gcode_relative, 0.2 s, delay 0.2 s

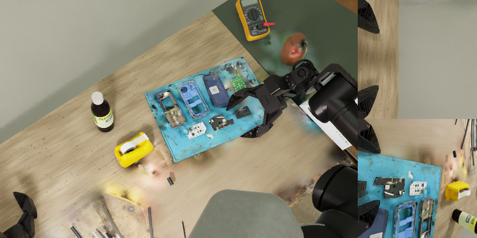R 334 -371 6, 32 68 -66, 94 -33 11, 86. L 588 245 88, 95 -11 -30, -11 -99 0, 92. Camera 132 57 975, 31 -30 -90, -70 -71 0

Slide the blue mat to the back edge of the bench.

T1 G91 G1 X6.6 Y-2.3 Z-0.1 A0.4 B0.0 C0.8 S84.5
